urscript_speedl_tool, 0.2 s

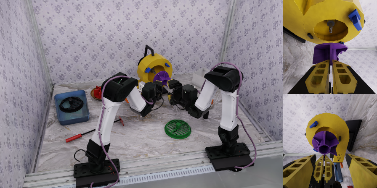R 151 786 1146, -45 5 89, 8 100 -1, 69. L 100 769 1163, 34 0 94, 0 -100 0, 4. Camera 941, 0 58 81, 100 0 0

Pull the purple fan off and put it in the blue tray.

speedl(in_tool([0.003, -0.007, -0.024, 0.02, 0.02, 0.01]), a=5) # right
rq_move(64) # right
speedl(in_tool([-0.001, 0.004, -0.014, 0.00, 0.00, 0.00]), a=5) # left
rq_move(255) # left
